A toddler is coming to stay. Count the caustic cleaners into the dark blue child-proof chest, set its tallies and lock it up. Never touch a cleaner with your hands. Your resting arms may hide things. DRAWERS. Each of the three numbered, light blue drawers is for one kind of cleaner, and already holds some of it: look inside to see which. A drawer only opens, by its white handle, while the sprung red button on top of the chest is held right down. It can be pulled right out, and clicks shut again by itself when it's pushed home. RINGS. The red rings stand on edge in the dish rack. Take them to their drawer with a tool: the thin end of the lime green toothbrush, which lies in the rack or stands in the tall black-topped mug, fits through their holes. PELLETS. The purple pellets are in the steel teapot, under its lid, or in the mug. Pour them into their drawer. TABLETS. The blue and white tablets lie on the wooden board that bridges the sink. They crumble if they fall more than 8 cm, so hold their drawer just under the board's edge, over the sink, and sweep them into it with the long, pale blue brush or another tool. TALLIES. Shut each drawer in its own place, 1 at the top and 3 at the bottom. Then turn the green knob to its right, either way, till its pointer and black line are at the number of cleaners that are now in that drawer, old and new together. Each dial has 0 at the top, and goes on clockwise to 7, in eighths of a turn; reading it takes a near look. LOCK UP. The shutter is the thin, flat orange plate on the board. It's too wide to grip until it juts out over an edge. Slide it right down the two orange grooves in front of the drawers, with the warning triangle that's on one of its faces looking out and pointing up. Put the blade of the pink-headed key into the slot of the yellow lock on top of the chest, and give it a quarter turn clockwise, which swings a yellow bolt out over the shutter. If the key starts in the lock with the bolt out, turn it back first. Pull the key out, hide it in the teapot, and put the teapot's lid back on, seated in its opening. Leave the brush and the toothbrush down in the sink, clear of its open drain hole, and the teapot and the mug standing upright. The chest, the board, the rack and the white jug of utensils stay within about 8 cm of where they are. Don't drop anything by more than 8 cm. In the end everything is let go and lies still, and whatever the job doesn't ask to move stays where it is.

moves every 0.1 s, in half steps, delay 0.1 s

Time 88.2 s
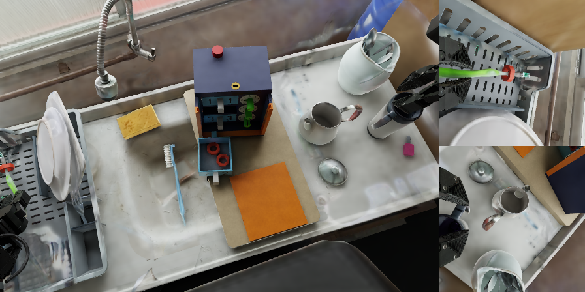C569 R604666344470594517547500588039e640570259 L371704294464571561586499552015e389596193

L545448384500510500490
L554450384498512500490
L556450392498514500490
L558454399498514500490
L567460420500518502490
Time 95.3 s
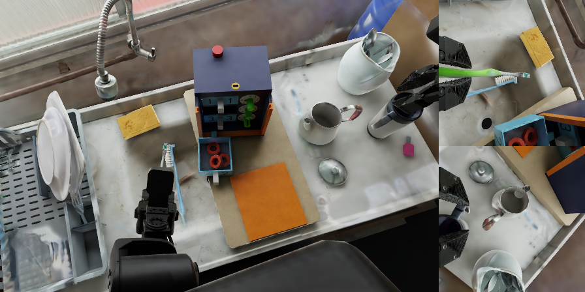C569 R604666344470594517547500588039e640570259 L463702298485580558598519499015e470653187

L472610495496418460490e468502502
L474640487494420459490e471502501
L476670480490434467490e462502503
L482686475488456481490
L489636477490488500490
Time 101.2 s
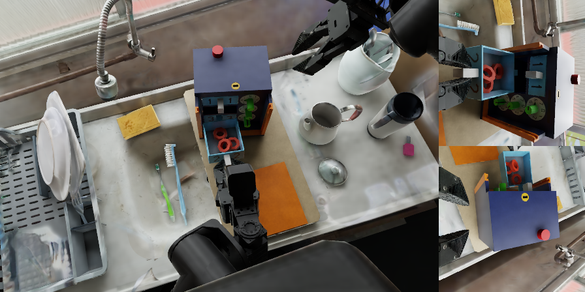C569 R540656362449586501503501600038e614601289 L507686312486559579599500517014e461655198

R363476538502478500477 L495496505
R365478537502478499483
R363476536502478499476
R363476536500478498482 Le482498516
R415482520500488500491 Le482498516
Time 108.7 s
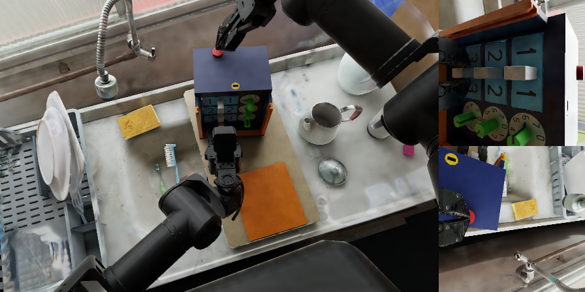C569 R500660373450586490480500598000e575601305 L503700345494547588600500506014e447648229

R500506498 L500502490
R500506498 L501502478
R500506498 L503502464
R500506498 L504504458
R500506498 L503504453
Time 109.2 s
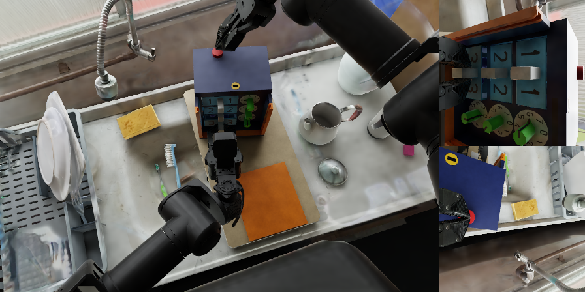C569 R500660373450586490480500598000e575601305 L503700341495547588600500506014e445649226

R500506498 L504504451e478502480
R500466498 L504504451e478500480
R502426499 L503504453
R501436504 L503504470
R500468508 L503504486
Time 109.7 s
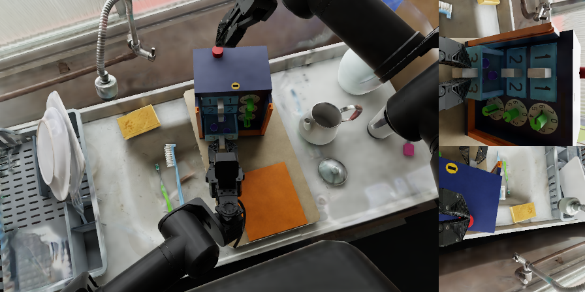C569 R501653372451587489480501598000e575599306 L503700331495547588600500506014e441649221

R501490504 L501502494
R501492504 L501502494
R501492504 L501502496
R500490502
R500492502
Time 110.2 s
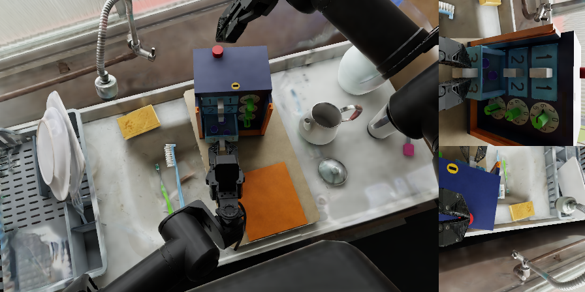C569 R501651373451587490480501598000e576598306 L503700330494547588600500506014e441650221

R500496502
hold
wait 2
R546500489502526500514 L502502474
R550500488502528500511 L502502474
R586510476502538499508 L503500464
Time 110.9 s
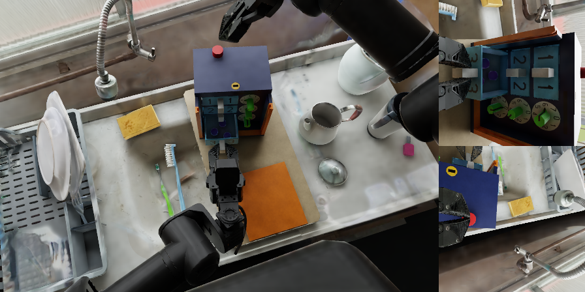C569 R504650372450586496490499599005e582600304 L504700327494547588600500506014e440650219

R605510466502558499513 L502498449
R629512460504564499511 L503498439
R628514458504564501519 L508494451498510501490
R627514455502564500514 L511490466497518503490
R623514452504560501520 L514480487497532505490
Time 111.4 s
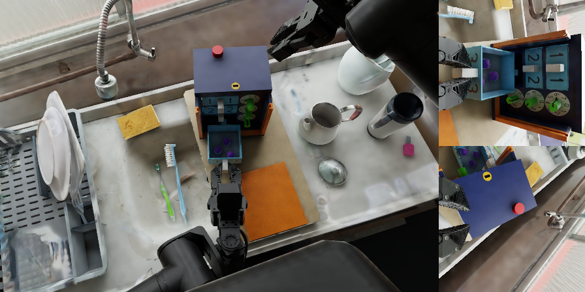C569 R533650366455586526543496590025e605609292 L506701314499549587600501501014e435649213

R571514470502532500514 L508480502499522504490
R598506469506546500509e577478447 L503472513500524506490
R632508459513554499514e589504409 L520474503494540507490
R656518444517558498512e601518368 L514466510496546509490
R668532429521550497518e614512322 L516464512498546510490
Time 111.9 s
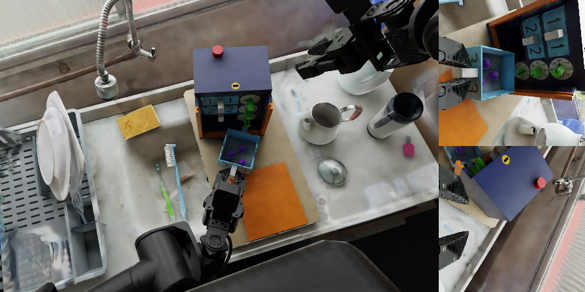C569 R550653360464583543568493573046e619610279 L512698310524555580595505469014e424643217

R671546417524542496513e604510289 L516466512498544510490
R663560407529526493517e582512254 L516466512498544508490
R622552423520516493512e554504309 L504472516501524504490
R584540434510508492508e533496366 L493482519503504503490
R548528454502504492500e518492428 L498492510
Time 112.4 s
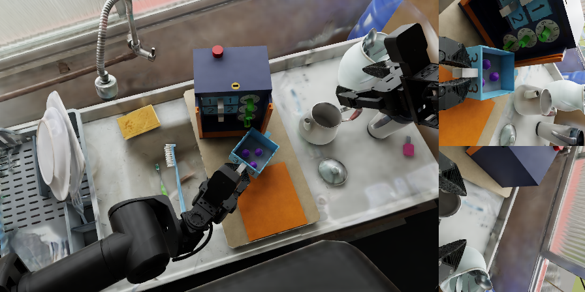C569 R576658350474573564582482554069e634614248 L516694310545560566579508439014e415634227

R514518477 L498492510
R501506494 L498492510
L498492510
L498492508
L499494506
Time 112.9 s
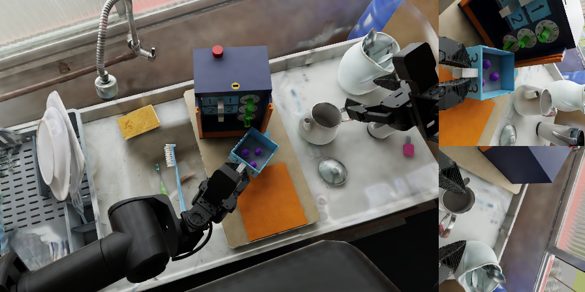C569 R580660346477573564582480553070e636613240 L516693310544560566579508440014e415633227

L499496504
hold
hold
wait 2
R541518485495510503524 L525492492496498499490
R580538470492520506524 L552486482494496500490
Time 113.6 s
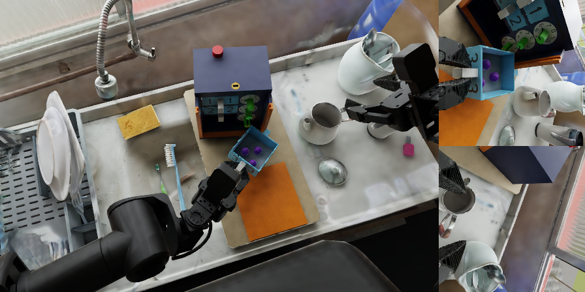C569 R581661345477573564583480552072e636614238 L516693310544561567580508440014e416634228

R600552461488526507519 L569480480494496500490
R602554455486528507508 L568484484492494500490
R603550460488526507500 L565482496493490502490
R601550459490526508500 L563484503493486504490
R601550459490526506500 L566482506493486504490
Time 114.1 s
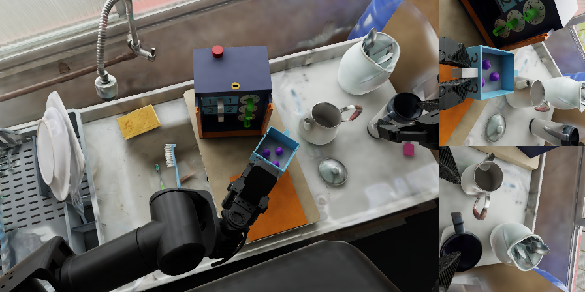C569 R605671337486577562593490535095e634616223 L531688308537565566584507446014e430640234

R595550460490524506500 L565482510493486504490
R575552471500522508500 L540492506495492503490
R559554480510518509500 L515502499
R531566485520514511500 L497508497
R514570493530512512500e434546432 L499504496e492492508
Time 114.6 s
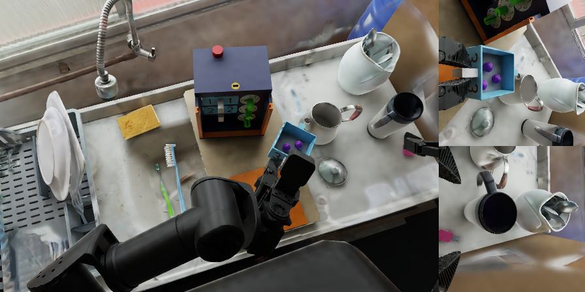C569 R625682332493574567598495517095e628619210 L541684310530568567588507453014e445643239

R488580499540508514500e412566441 L499504496e491490510
R473580510550508514500 L496506501
R462584511550506514500 L498504500
R461584517550506514500
R476554515528504511500
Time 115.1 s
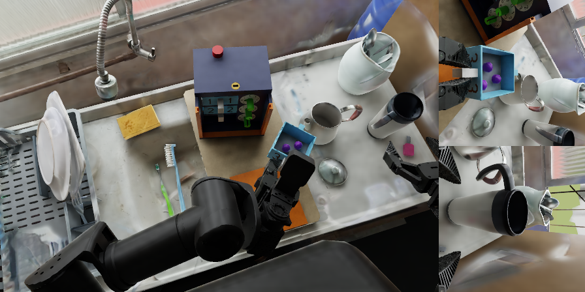C569 R622698335491537593599497510095e608634200 L541685310530569566588508453014e445642240

R486528507504502507500e493514521
R500496508e513496507
R498502501
hold
hold
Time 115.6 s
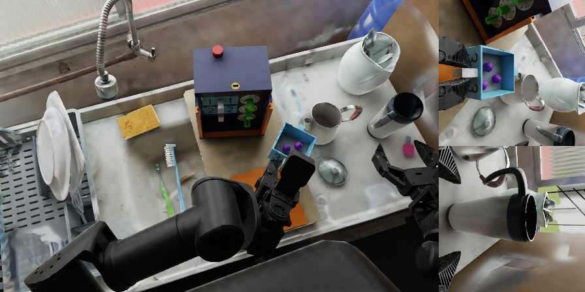C569 R620703337491530595600500509095e603640206 L541685310530569566588507453014e444642240

hold
R498510524
R497520547
R493518562
R492516564
R493516562504502501500e509512564
R493516562e508510566
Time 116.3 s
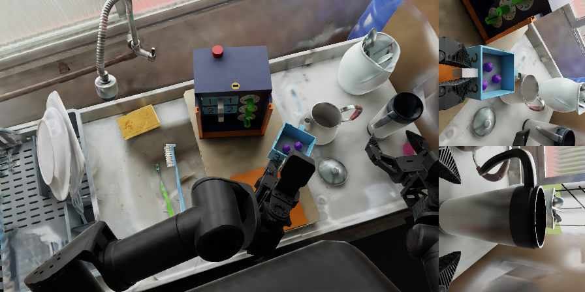C569 R619709348492530595600501508095e603644216 L541685310530569566588507453014e444642240

R495512538500498498460
R498498518500500498460
R501496504500500500460
R498498501500500500471
R500498502500500500480
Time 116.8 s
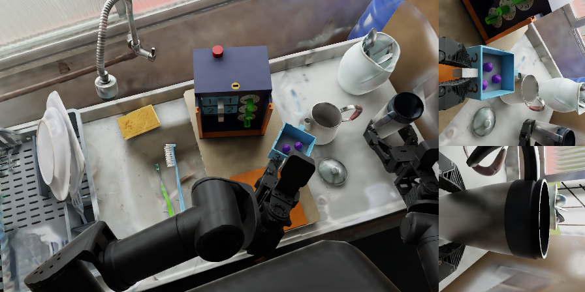C569 R618711354492530595600500508067e604645223 L541685310530569566588507453014e444642240

R500498502502500500480
R500498502502500500480
hold
hold
hold
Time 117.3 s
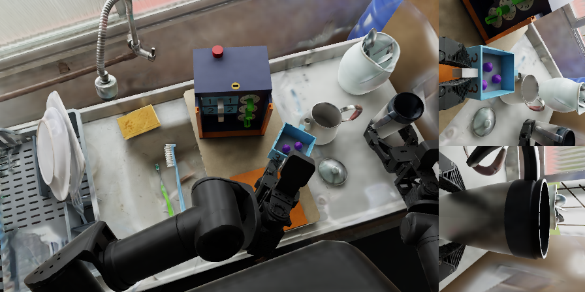C569 R618711354492529595600500508067e604644222 L541685310530569566588507453014e444642240

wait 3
R500460484
R499418469
R502400459
R502404457
R494416466500492494490
R486424474500486490490
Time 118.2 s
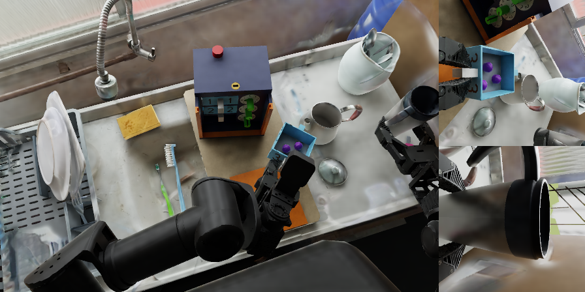C569 R617691347491529595600501509067e610637208 L541685310530569566588507453014e444642240

R474442487502476484490
R464456497503468480490
R454472511504462474490
R445480521505454470490
R439490528504452468490
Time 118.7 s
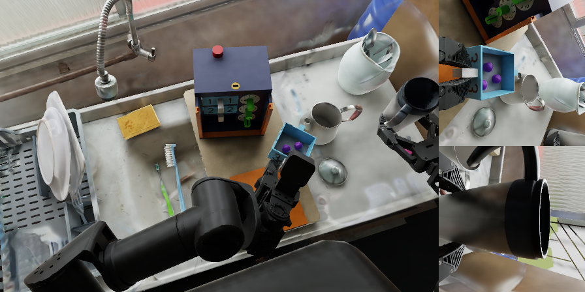C569 R607680346471530591592484535067e619628207 L541685310530569566588507453014e444642240

R440492535506452468490
R438492534506450468490
R440492535506450468490
R439488536506450468490
R441488537506452468490
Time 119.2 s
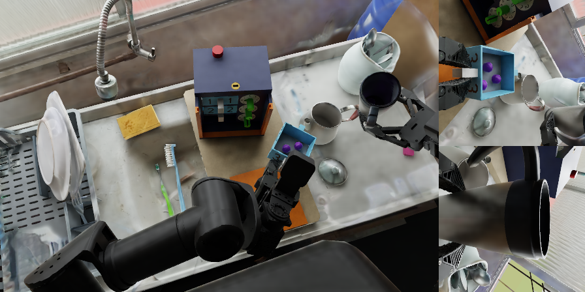C569 R591679352443539572560460569067e629624225 L541685310530569566588507453014e444642240

R449486533510458469490e509488579
R453486530512464470490e504490567
R461486523515470471490
R466484520520474468490
R476488513525482465490
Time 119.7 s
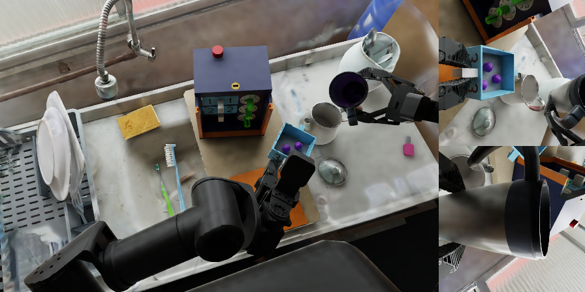C569 R579678358434552555519441579067e632620241 L541685310530569566588507453014e444642240

R478486507531484465490
R482490498531488465490
R489492495531494465490
R487490493533494467490
R485492492532494469490
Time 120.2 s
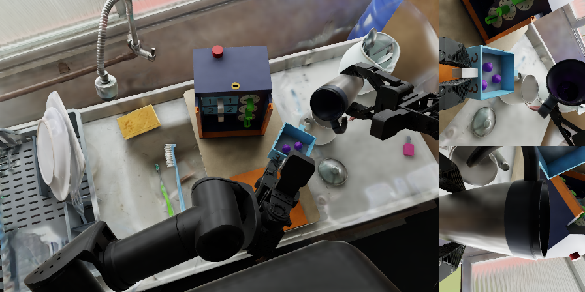C569 R575675360446555564488420558067e634616240 L541685310530569566588507453014e444642240

R491496494516496483490
R495498495
R502500500
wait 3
R497496495511500490490
R492494492519500482490
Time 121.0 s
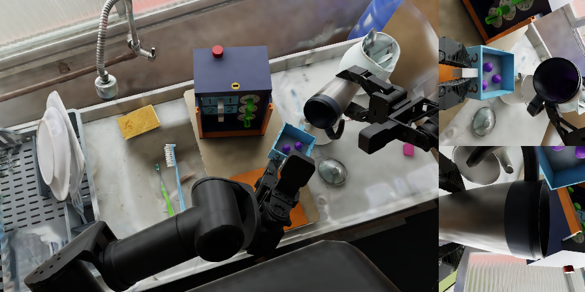C569 R573675359451553569476415548067e635616236 L541685310530569566588507453014e444642240

R483496484520500484490
R484498482520500484490
R484498482516500483490
R485494484516500485490
R487492486516500487490
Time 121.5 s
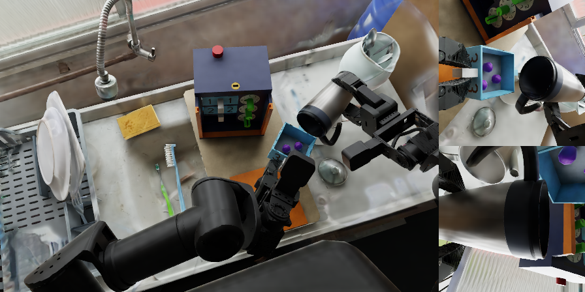C569 R571673356460547579462413532067e634618230 L541685310530569566588507453014e444642240

R489494487513500489490
R488490489511500490490
R490486489511500490490
R492486492511500490490
R492488492510500492490
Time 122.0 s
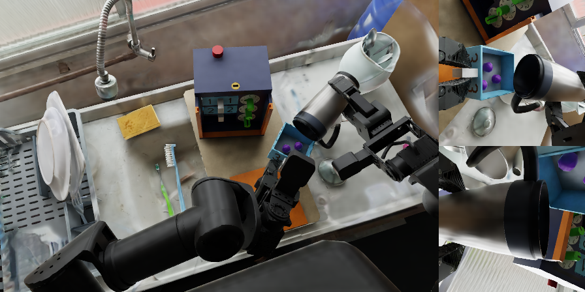C569 R569670354465541584452415521067e633619227 L541685310530569566588507453014e444642240

R492488492510500492490
R492486490511500490490
R492486490511500490490
R494488490510502492490
R494488492510502492490
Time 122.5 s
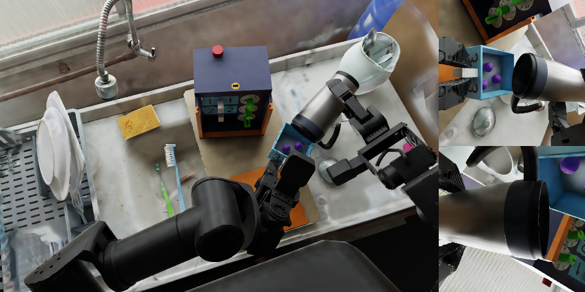C569 R567666353468535588444418513067e632620225 L541685310530569566588507453014e444642240

R492486492510500492490
R492486492511500490490
R494486492511500490490
R492486490510500492490
R492486490510502492490
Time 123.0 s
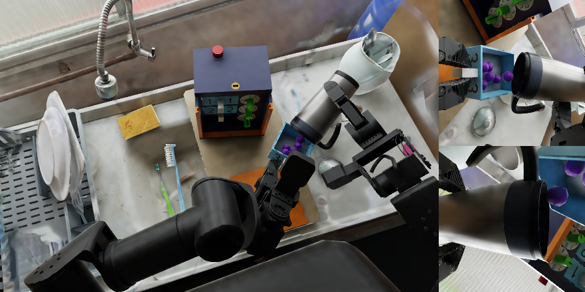C569 R566662351471529591437423504067e631621222 L541685310530569566588507453014e444642240

R490488489511502490490
R490486489511500490490
R490482489513500491490
R490484489513500489490
R489488487513502489490
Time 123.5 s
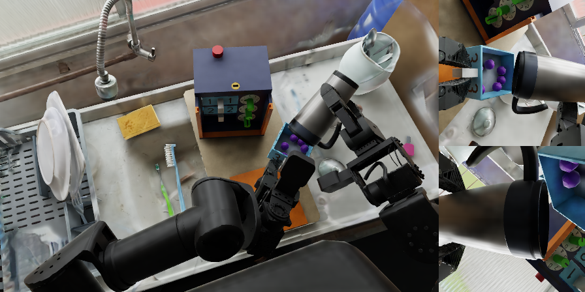C569 R563658349473522594429430496067e629623220 L541685310530569566588507453014e444642240

R489486487513502489490
R494492492507500496490
R498496500
hold
hold
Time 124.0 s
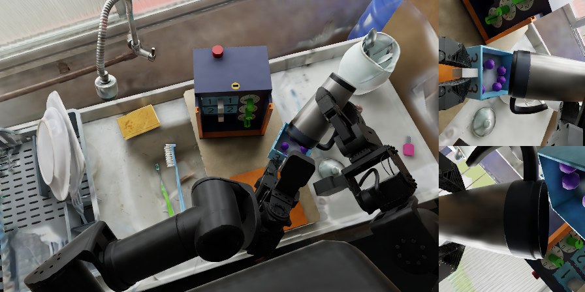C569 R562657347474517595425434491067e628624219 L541685310530569566588507453014e444642240

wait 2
R514516520482502516490
R527538540463502534490
R533530551462500536490
R534530554462498536490
R533528551462498536490
R535526550462500536490
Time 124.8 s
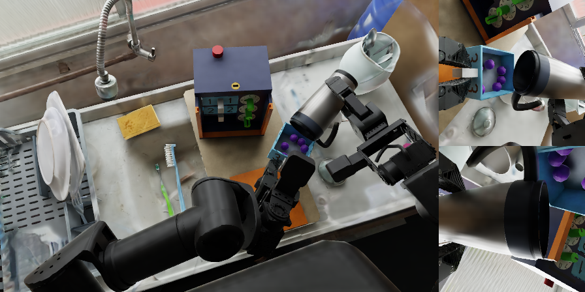C569 R568668355466540585450416519067e632620228 L541685310530569566588507453014e444642240

R531524541460500537490 Le491492510
R529524534459502539490 Le491490512
R525516525459504541490 L471510493501494496490
R523512514456504543490 L445518482502486492490
R521506505453506546490 L434526473500484490490
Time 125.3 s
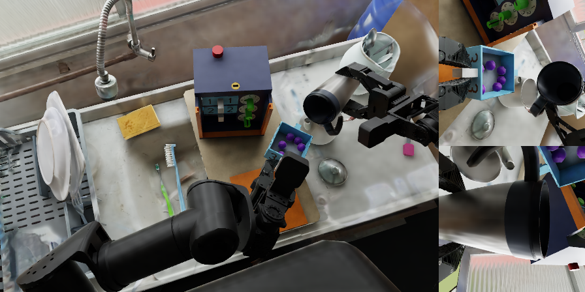C569 R573676361447554565485418555067e634617240 L537686310529567568590506456014e441641239

R523502499453510548490 L440524469500484490490
R529498493461520548490 L440524477502480492490
R538500487469528548490 L443526482502476492490
R554508472478540546490 L444526492504468493490
R569512464485552542490 L445526499505464495490
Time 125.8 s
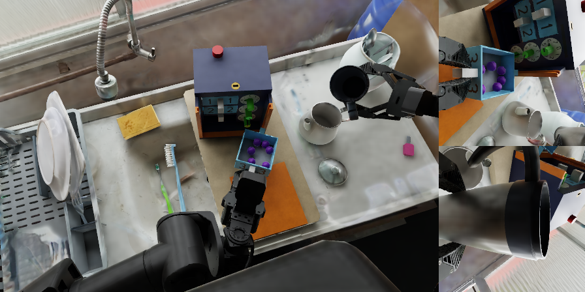C569 R581676359434547558529445578067e632619241 L520691307519562576597501475014e431644225

R576512453490558541490 L449528506503462497490
R580514450492562541490 L450528512503458497490
R582514450492562539490 L469520525500458498490
R580510452492562539490e438532394 L482520533494460499490
R574510459493560537490e431534413 L496506526497478497490
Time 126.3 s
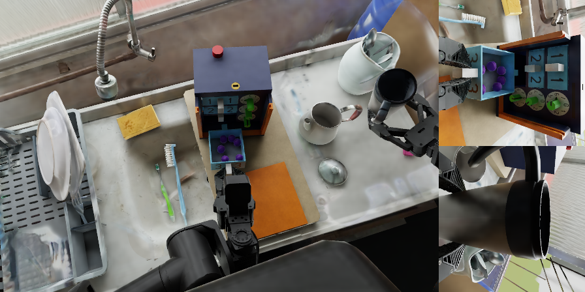C569 R601679350459533585582472550067e625626216 L507696311490560580599501511014e438649217

R570512466495558536490 L500502508499494498490
R556528481497544528490 Le507504487
R543542494499534522490 Le508506485
R525560516501522515490 L505500497
R509574531502512509490 L507498498
